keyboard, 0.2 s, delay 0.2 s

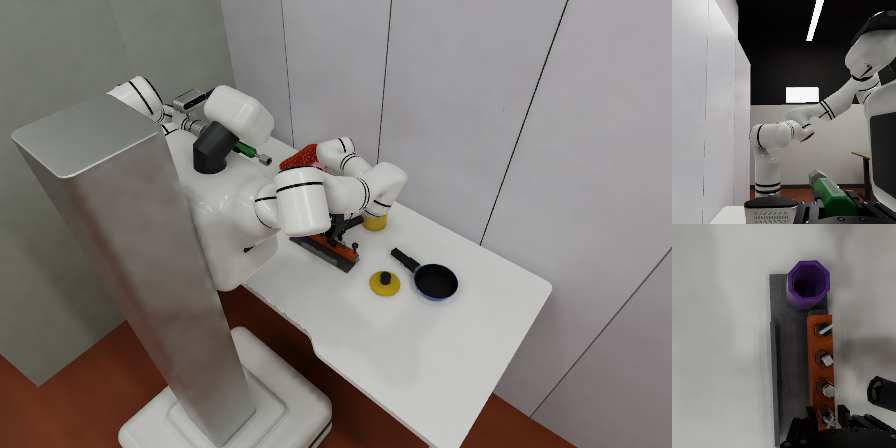R 2 979 883, 0 100 0, 60 0 80, 27. L -261 703 981, 79 -11 -61, -61 1 -79, 28. Camera 1027, 0 72 70, 100 0 0

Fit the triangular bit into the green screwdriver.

R> d9 f4 s6 L> x27
